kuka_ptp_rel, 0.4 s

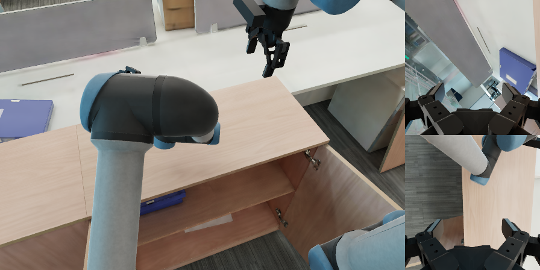R joints -181 -99 95 -91 -85 -90, 448 -102 833, 8 9 -99, 100 -1 8, 85. L joints -205 -36 92 -210 -38 110, 814 236 571, 83 49 -26, -50 46 -73, 85. Camera -65 233 1263, 61 -22 -76, -35 -94 0

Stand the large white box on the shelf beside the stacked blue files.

R: GRIP(85.0)
L: PTP_REL {A1 5.24, A2 6.65, A3 -15.93, A4 19.73, A5 -19.49, A6 -4.25}
